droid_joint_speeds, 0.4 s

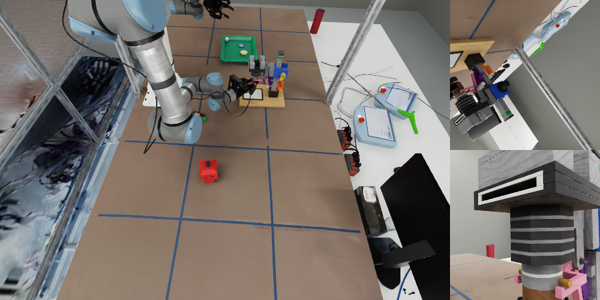R joints 19 -52 82 -175 303 -166, 523 6 121, 72 69 0, 69 -72 1, 37. L joints -2 -73 -118 -202 -36 204, 354 334 343, 83 -55 -13, 51 63 58, 48. Camera 410 -1103 1005, -3 57 -82, 100 6 1

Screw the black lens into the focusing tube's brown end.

[0.00, 0.00, 0.00, 0.00, 0.00, 0.00, 0.94, 0.00, 0.00, 0.00, 0.00, 0.00, 0.00, 0.45]
